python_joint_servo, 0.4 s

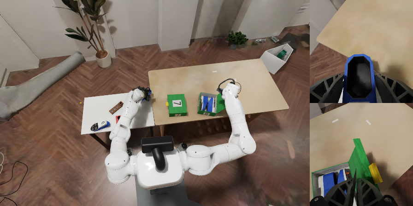R joints -58 -18 71 -86 123 51 -65, 494 -558 238, 46 -31 -83, -56 -83 0, 0. L joints 41 -82 -53 -49 15 30 -39, 664 36 68, 55 -37 -75, -79 -50 -34, 46. Camera -127 11 1316, 48 -2 -88, -8 -100 -2
right.servo_j([-1.005, -0.311, 1.235, -1.494, 2.153, 0.894, -1.141])
right.gripper.move(0.000)
left.servo_j([0.715, -1.423, -0.921, -0.862, 0.270, 0.521, -0.686])
left.gripper.move(0.046)

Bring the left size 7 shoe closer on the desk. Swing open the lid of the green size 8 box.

right.servo_j([-1.004, -0.312, 1.236, -1.495, 2.152, 0.894, -1.138])
left.servo_j([0.859, -1.330, -0.884, -1.131, 0.325, 0.537, -0.628])
left.gripper.move(0.001)
